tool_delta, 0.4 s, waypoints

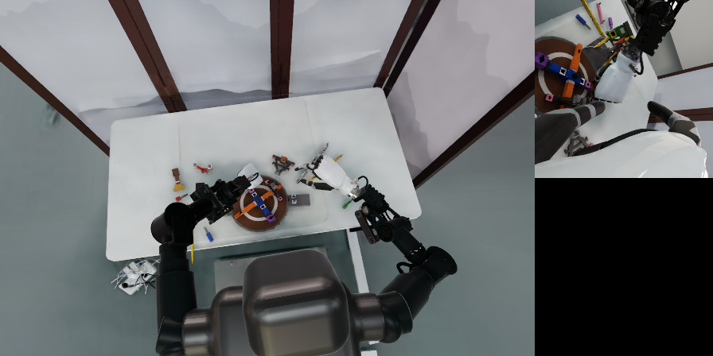R 89 981 383, -90 44 1, -39 -81 43, 41, tips -32 125 186, -37 181 193, -34 130 137, -57 133 135, -75 133 133. L -90 1210 429, -20 97 -13, 80 24 55, 28, tips 48 128 182, 54 171 190, 48 129 136, 70 130 131, 89 132 128. Camera 1244, -1 93 36, 100 2 0

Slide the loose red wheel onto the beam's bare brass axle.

R500500500500500500505t500501500 L491501500500500500472t500499500r500500500
